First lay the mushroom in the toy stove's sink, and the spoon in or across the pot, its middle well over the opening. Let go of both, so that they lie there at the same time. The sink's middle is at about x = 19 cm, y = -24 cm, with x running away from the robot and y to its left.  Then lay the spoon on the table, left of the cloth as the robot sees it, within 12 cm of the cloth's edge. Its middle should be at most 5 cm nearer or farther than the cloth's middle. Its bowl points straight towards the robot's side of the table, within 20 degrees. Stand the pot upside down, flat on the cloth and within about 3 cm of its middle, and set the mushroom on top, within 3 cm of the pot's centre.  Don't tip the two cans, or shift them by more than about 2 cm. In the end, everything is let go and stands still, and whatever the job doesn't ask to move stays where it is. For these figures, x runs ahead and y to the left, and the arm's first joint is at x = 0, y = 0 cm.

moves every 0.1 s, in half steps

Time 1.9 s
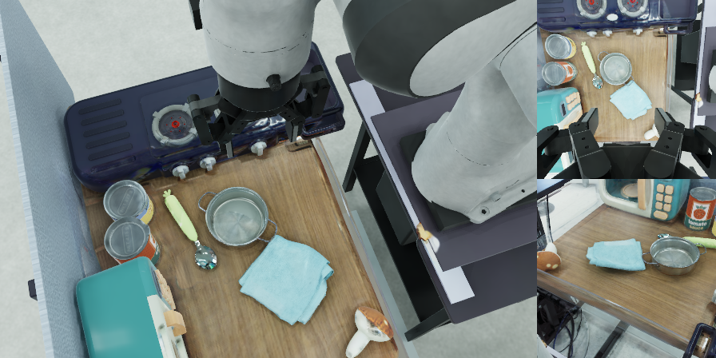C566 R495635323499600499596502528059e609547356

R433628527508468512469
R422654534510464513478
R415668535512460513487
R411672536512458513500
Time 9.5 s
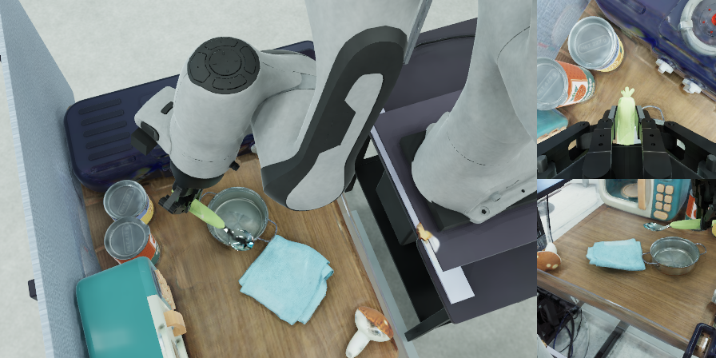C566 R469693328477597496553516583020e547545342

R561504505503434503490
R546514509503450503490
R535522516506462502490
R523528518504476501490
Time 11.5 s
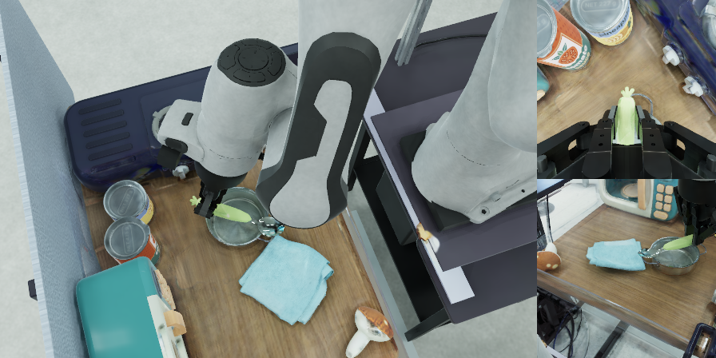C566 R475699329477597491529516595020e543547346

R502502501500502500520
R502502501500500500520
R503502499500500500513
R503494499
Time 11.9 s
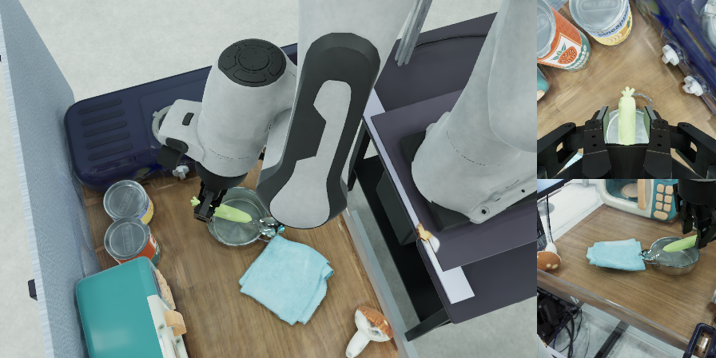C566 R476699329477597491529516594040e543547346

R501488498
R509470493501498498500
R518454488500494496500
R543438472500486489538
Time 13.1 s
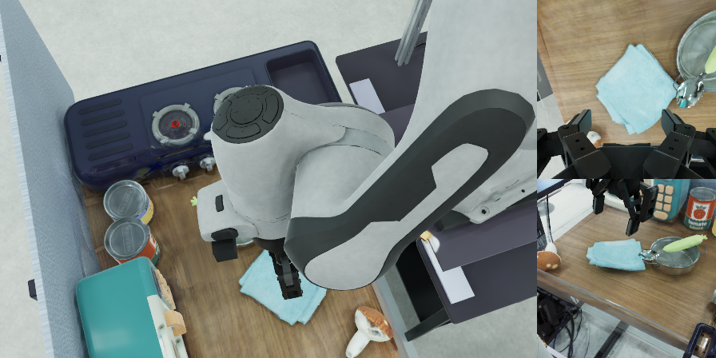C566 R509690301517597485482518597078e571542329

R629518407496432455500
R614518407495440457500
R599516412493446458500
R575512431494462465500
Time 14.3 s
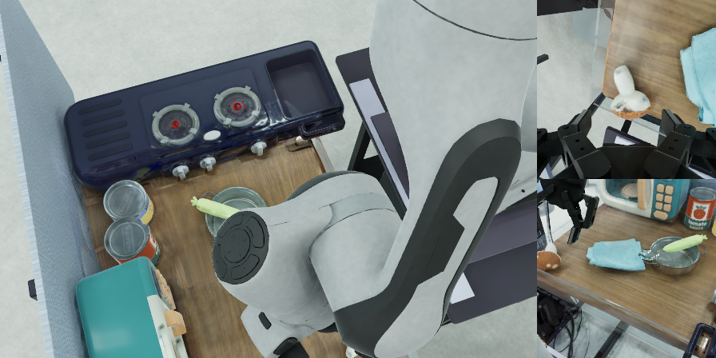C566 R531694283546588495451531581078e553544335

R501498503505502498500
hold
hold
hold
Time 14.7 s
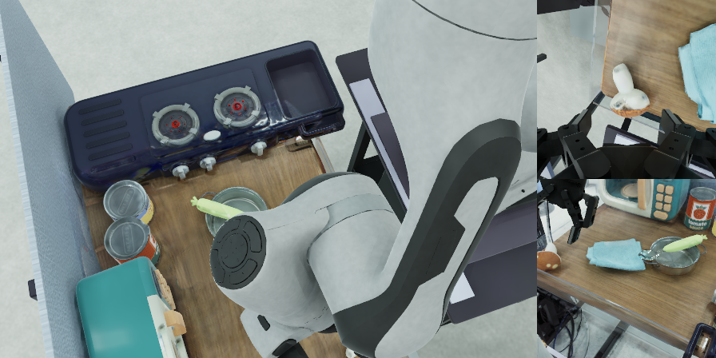C566 R531694283547588496452530582078e552544335

hold
hold
R502502501503500503500
R504506500504500506500
R511514500511498515500
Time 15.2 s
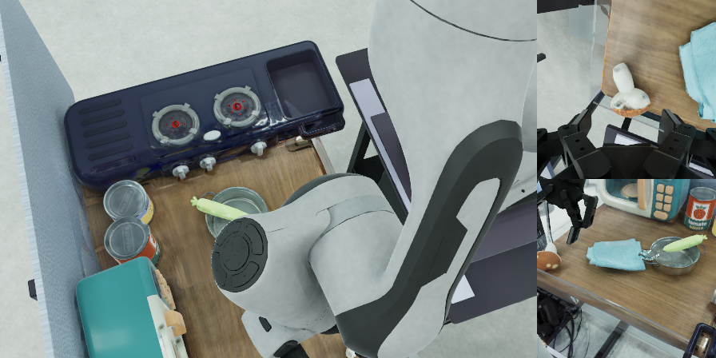C566 R532694283547588497451528583078e552544335

R515522500516498524500
R521532502519498529500
R526538506519498529500
R524542510514500525500
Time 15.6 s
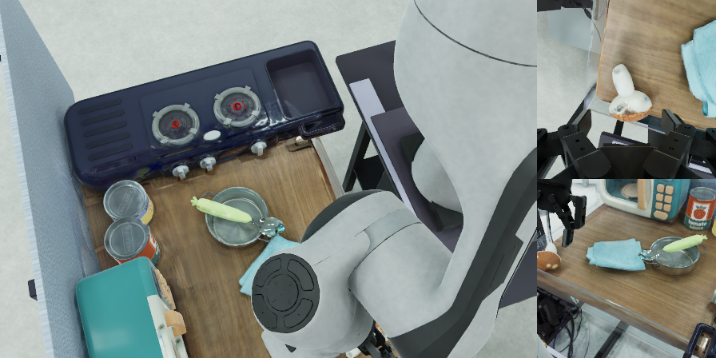C566 R535698282536593507447514584078e553545333

R519544512508502518500
R515544510503502510500
R513544510
R513538505
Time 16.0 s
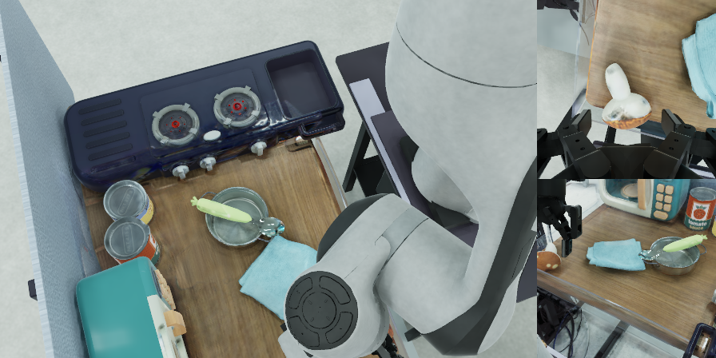C566 R536703283531594512446507584078e548546332

R513530501
R509520499
R505510498
R503506499
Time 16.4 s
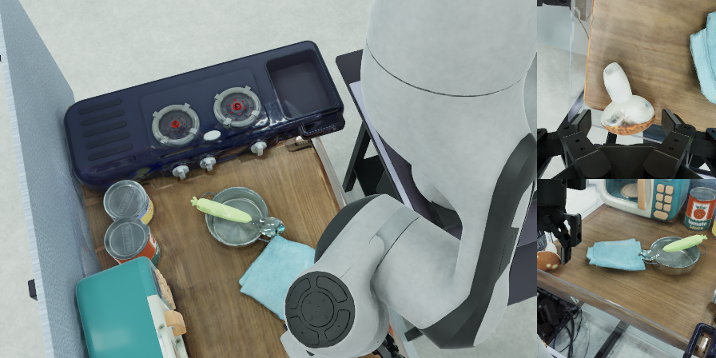C566 R538706284532594511447508585078e544548332

R499502497496500505500
R498502499496500505500
hold
R502502505
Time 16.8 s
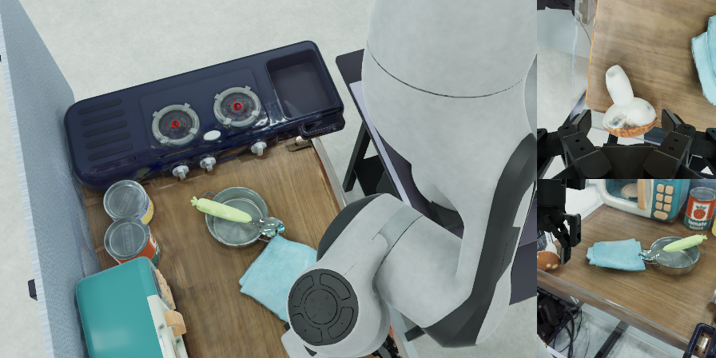C566 R538706283531595509447509584078e544548332

R500500504
hold
hold
hold
hold
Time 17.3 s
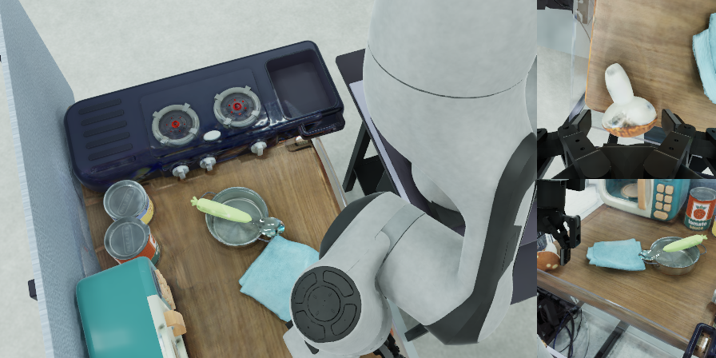C566 R538706283531595509447509584078e544548332

R497500501502500501460
R497500501502500501460
R497500501500500500460
R497500501500500500460
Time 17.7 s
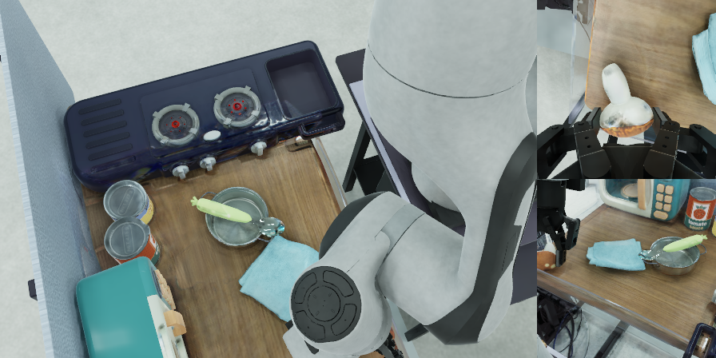C566 R538706283531595509447509584053e544548332

R497500501500500500460
R499500502500500500460
R500502500500500500460
R500502500500500500460
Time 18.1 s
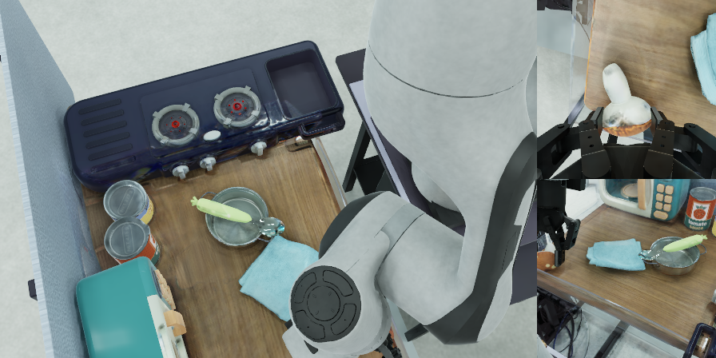C566 R538706283531595509447509584049e544548332

R500492500
R502484501
R500458504
R500434511
R489410534
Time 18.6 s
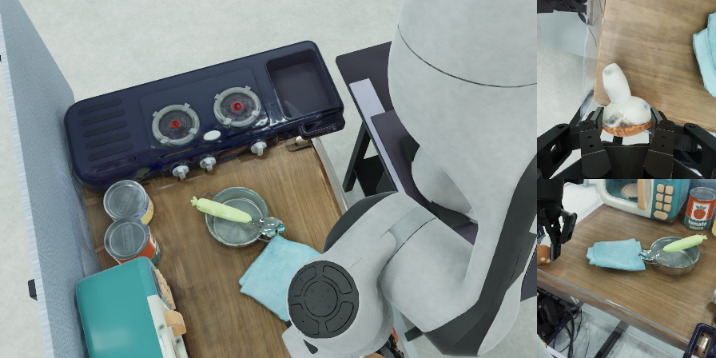C566 R538701282533594506450512586049e553546332

R475398559505498504490
R451406592505500509490
R434418612506502511490
R424442627503508508490
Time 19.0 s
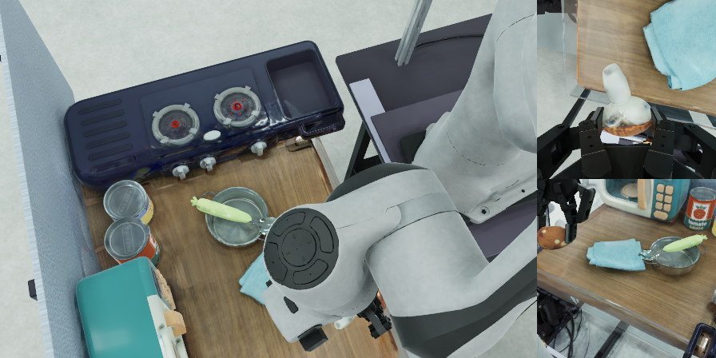C566 R531689294531595509452507587049e581542326

R422464633499512502490
R420482636495516496490
R419492640494516493490
R420498636493516491490
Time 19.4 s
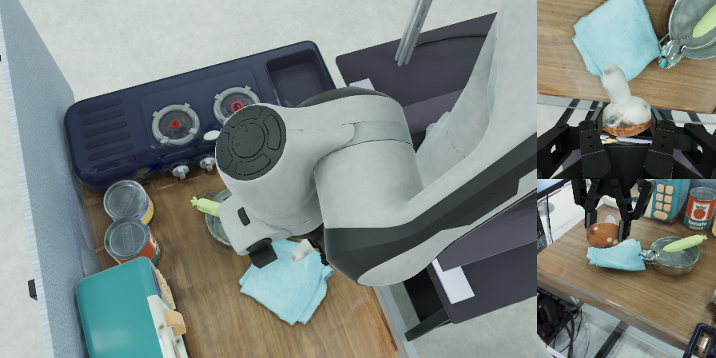C566 R517684316528596508460504592049e585543326

R421500630493516491490
R432504624490514492490
R440508620490512494490
R466514624490506494490
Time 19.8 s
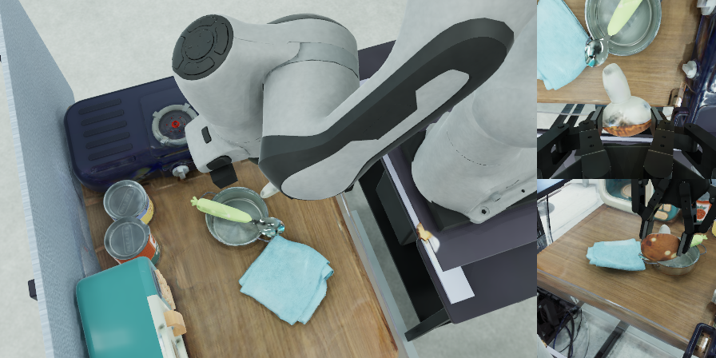C566 R508683338529595506468504595049e576541331

R487518630490504494490
R511520636491500494490
R526522641491498496490
R535524645493496497490
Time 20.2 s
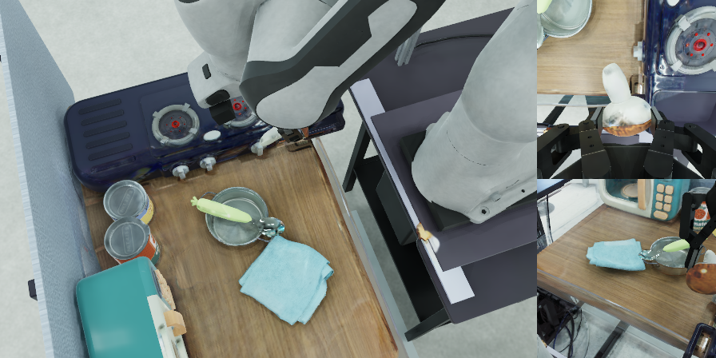C566 R509684361531595504471505596049e570541336

R543526648492496499490
R540524634492496499490
R537524620492496499490
R526522588492496499490
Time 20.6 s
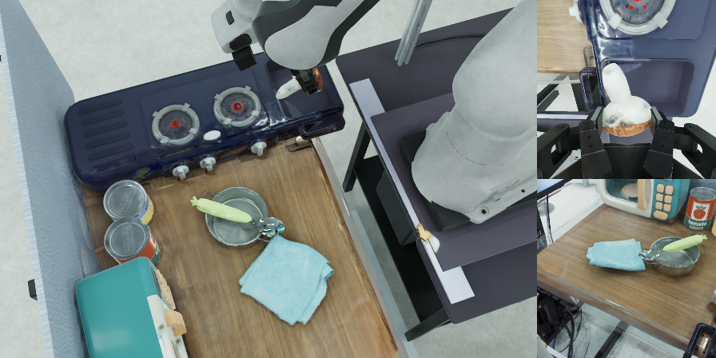C566 R516686382531595504471506596049e568541342

R514520562492496499490
R500516532494494500490
R492512514494494500490
R490510505494494500490
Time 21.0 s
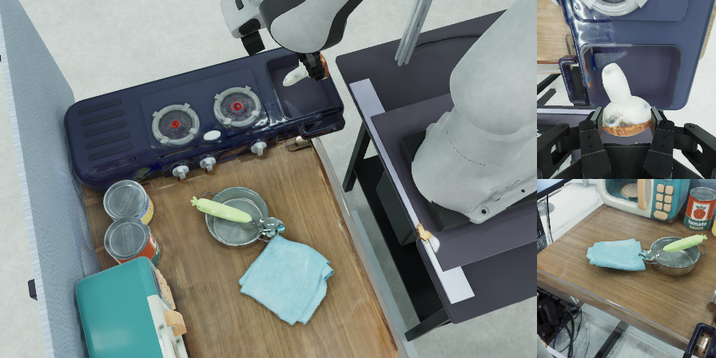C566 R518687388531595503471506596049e567541345

R490510503494496500490
R490510503494496498490
R490510503494496498490
R492508503494496498490
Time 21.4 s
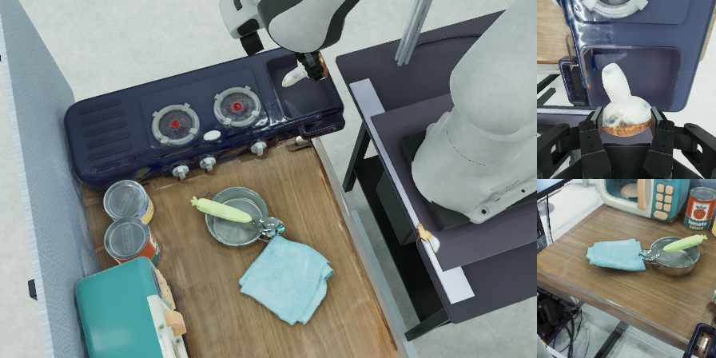C566 R517687388531595503470507595049e566541346

R495508502
R497504501
hold
hold
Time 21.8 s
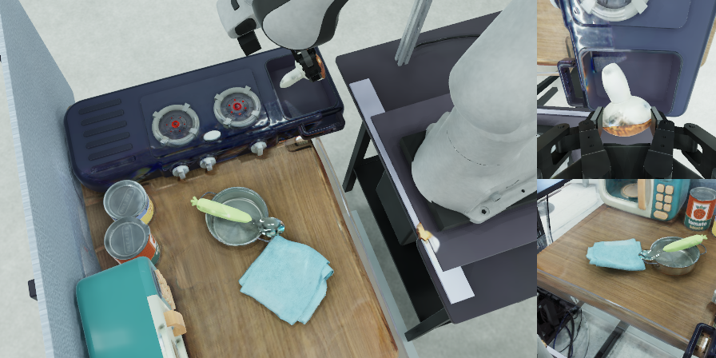C566 R516689388532595501469509595049e564541348

hold
R503496499
R504496501
R504496501
R504496501
R504496501
R504496501
R504502501
R504506501
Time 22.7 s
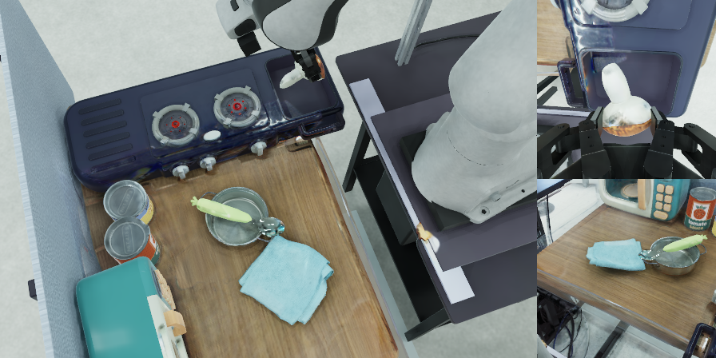C566 R516689388532595502469509594049e564541349

R504520501
R504534500
R503550499
R500562496
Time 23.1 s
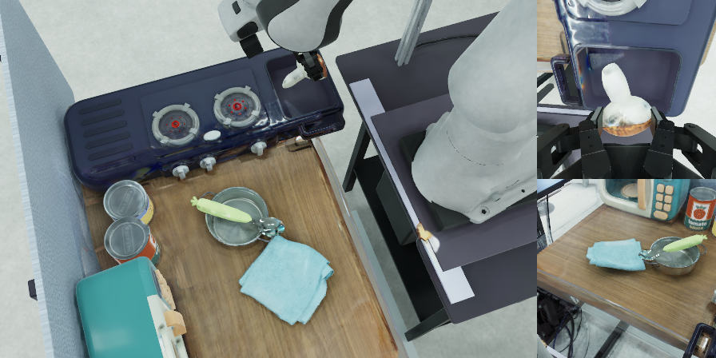C566 R517691390533594503467508594049e563541351

R498566493499506504490
R497564490497506503490
R497554492497506503490
R494544493499506504490
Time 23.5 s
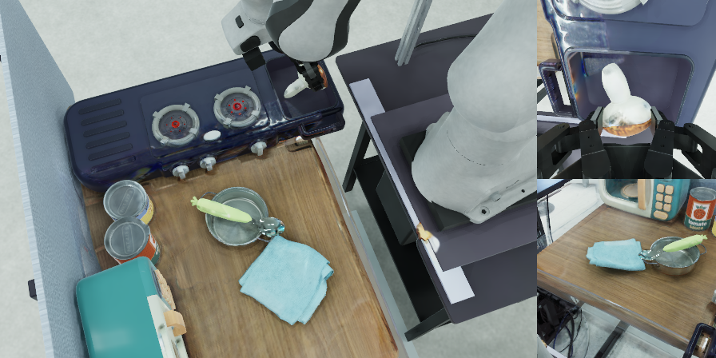C566 R518697389533594503467509594049e558543357

R493530497499506504490
R490522498499506504490
R490516498500506504490
R490514498500506504490
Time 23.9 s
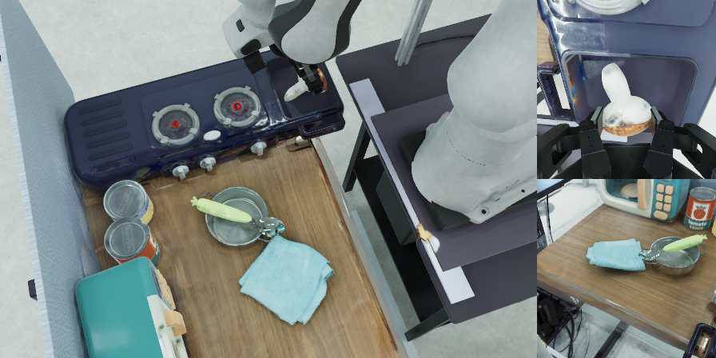C566 R518699389533594502467509594049e557544359

R490514498500506504490
R492514499500506504490
R494512498
R497510497
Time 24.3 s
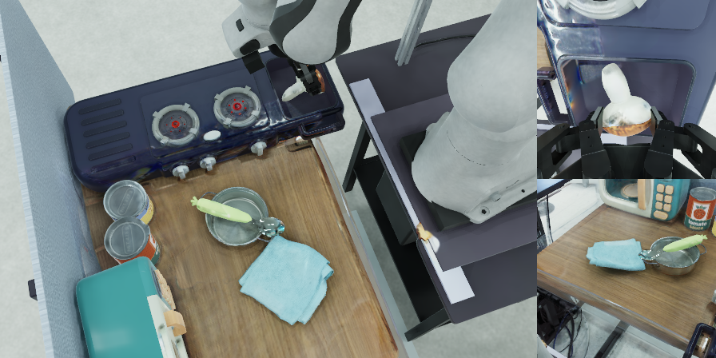C566 R517700389532595502469508595049e556544360

R497506497
R497502497
hold
R498496499
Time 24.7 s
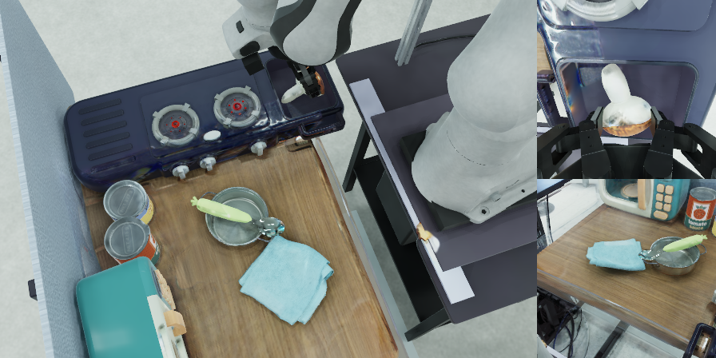C566 R517701389531595501470509595049e556544361

R498496499
hold
hold
hold
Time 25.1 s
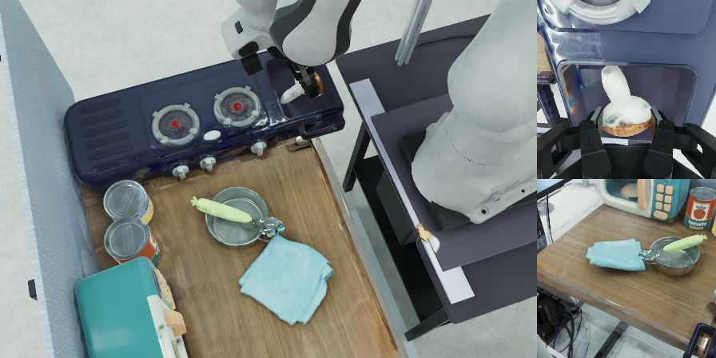C566 R517701388531595502470508595049e556544361

hold
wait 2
R502498501501500498523
R502500501501500498523
R502500501501500498523
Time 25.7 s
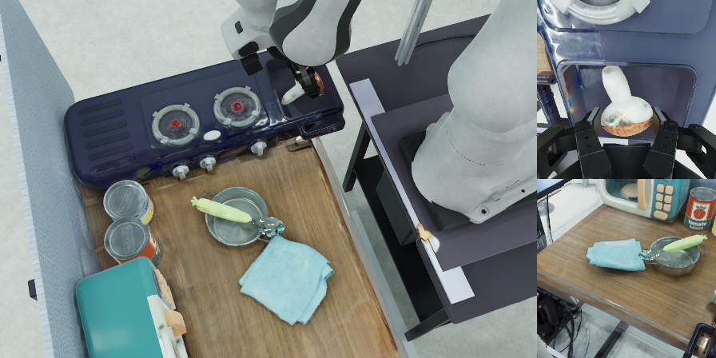C566 R517701388531595502470508595059e556544361

R502500501501500498517
R502500501501498498508
hold
R502494501
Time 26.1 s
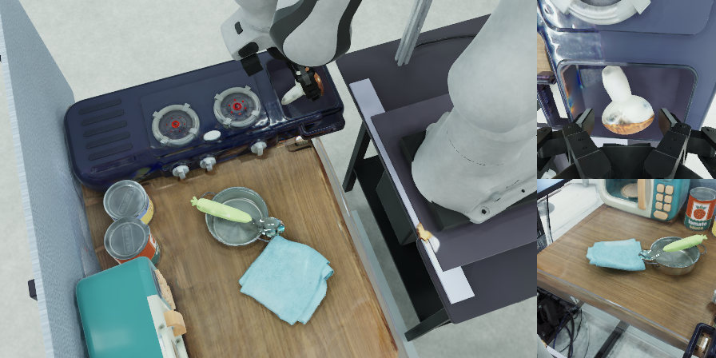C566 R517701388531595502469508595072e556544361

R502488501
R499472497
R497456497
R487436478500502500500
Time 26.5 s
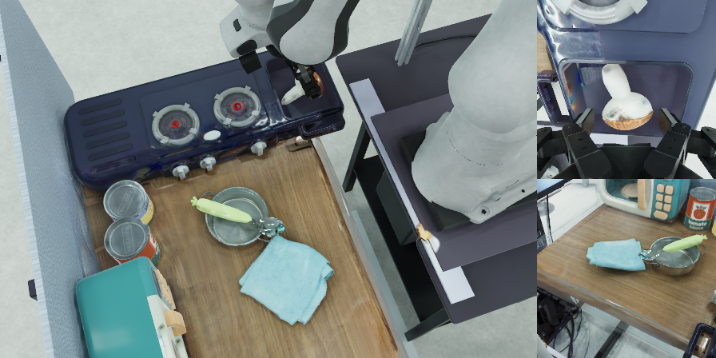C566 R516699388532595502471508595072e557544358

R481420462499504502500
R465422430499508504468
R455430407500514504468
R441452382502524507472
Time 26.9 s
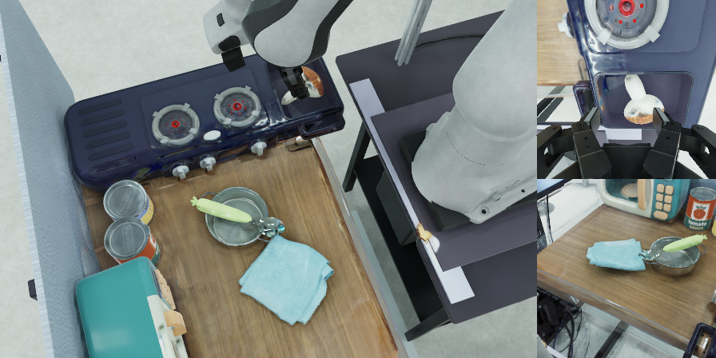C566 R510689379531595501477507597055e562541348

R433474366503534508480
R427490357506540507489
R424500354504544506500
R421506353502546505500
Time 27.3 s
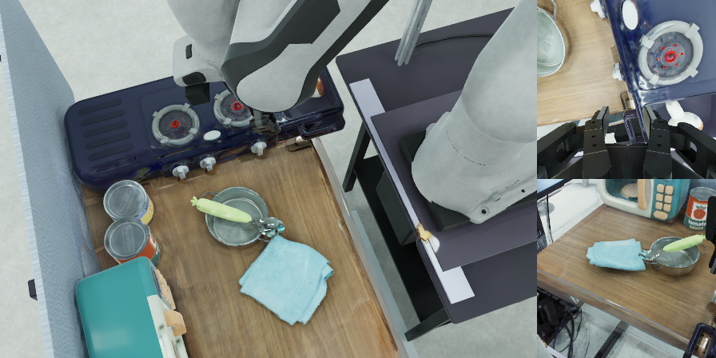C566 R499686359526596500495501600040e563541343

R417512351500548506500
R415518355500546506500
R414524359497546507500
R427532379495540507500
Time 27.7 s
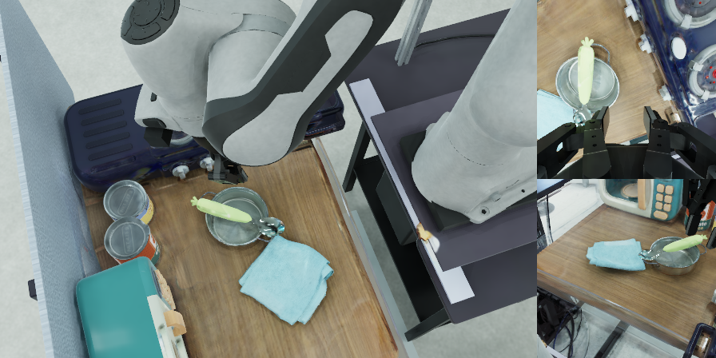C566 R488686338522598499517497599040e558542343

R442540397493534506500
R463550431495524502500
R478556457495514502500
R490556477496508500500
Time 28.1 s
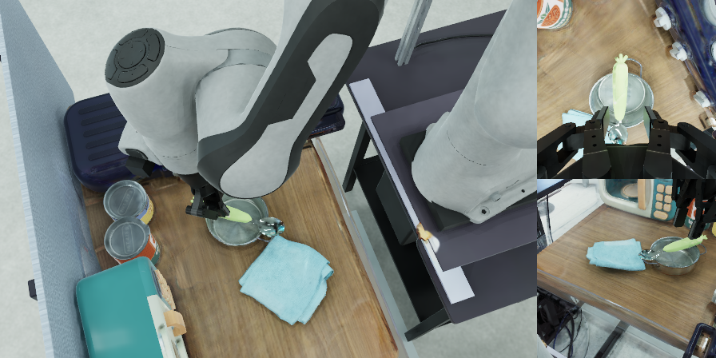C566 R483692328520598496528498596040e550545346

R495554485496504500500
R495548490
R495542490
R495532491
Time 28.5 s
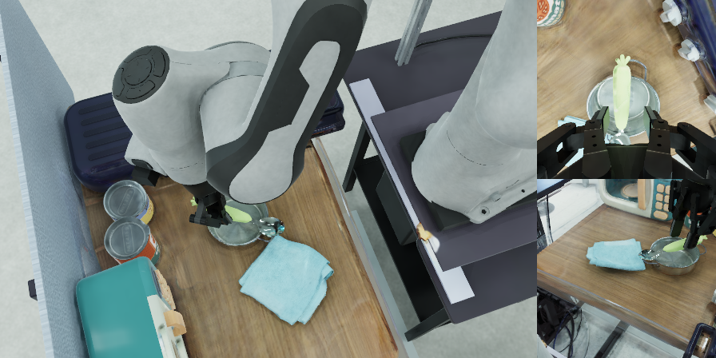C566 R484697328521598496529498596040e544547349

R493526491
R492518493
R492512493
R491510494
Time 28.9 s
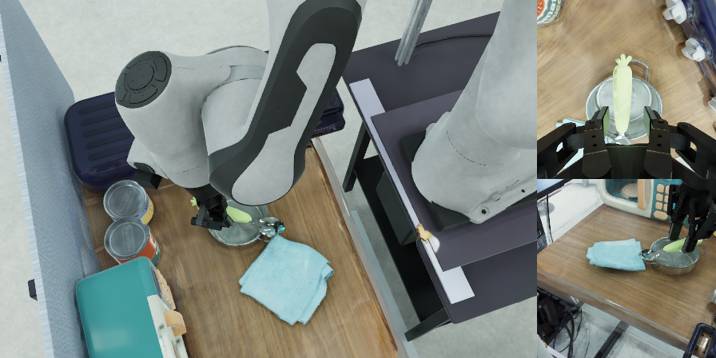C566 R484699327521598496529498596040e542548350

R490508494
R491508494
R491508494
R493508495
R495506496
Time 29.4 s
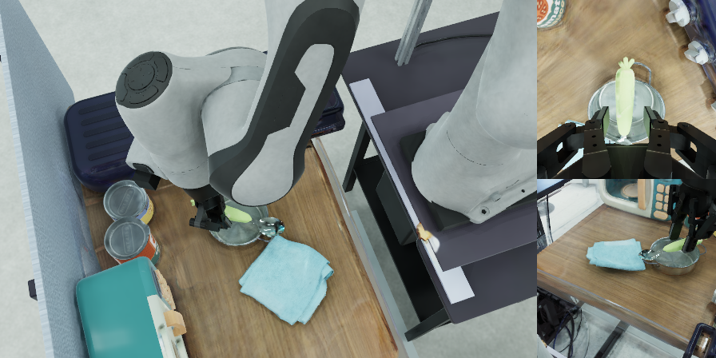C566 R483700327520598495529499596040e542548350

R497504497
hold
hold
hold
